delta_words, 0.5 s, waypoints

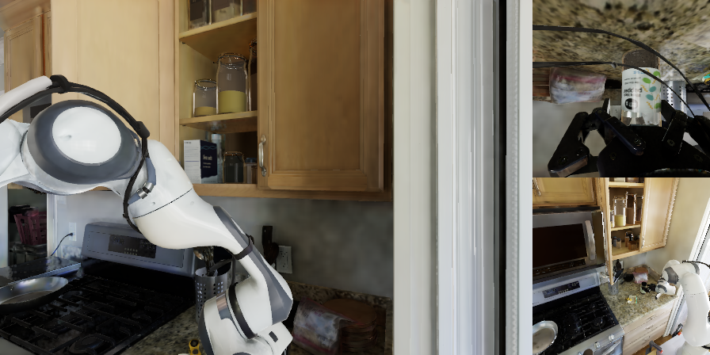R -12 460 732, 8 42 90, -100 -1 9, 88. Camera 546, 0 1 100, 100 0 0

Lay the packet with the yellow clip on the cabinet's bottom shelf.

R left 55 up 14 near 59 tipnear 3 ccw 6 close 1
